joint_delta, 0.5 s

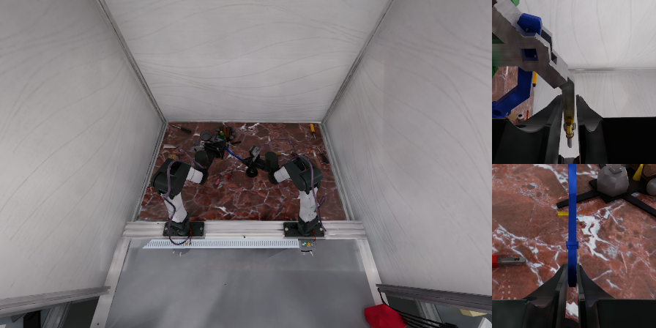R joints 29 116 43 62 -30 -7, 377 3 68, 49 86 -16, 87 -49 3, 8. L joints -20 106 35 72 1 -92, 433 115 173, 94 -35 3, -1 4 100, 10. Camera -178 4 964, 51 -1 -86, 0 -100 1

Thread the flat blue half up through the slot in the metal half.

R513537527555515521492 L500500500500500500490
